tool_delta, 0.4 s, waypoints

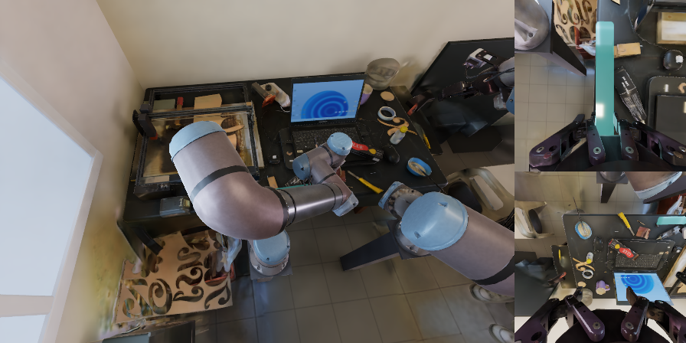R 668 538 609, -7 88 47, -99 -2 -11, 88. L 264 876 435, 0 100 0, -15 0 99, 38. Camera 952, 1 87 50, 100 -1 0

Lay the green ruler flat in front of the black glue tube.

L497490527500501500462
